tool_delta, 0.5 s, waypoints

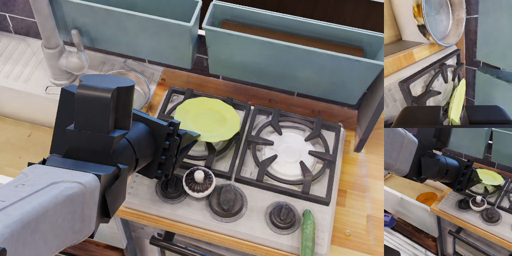R 2 549 356, 35 62 71, 26 -79 56, 2. Camera 628, 0 83 56, 100 0 0

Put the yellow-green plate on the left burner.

R509489510496503499498
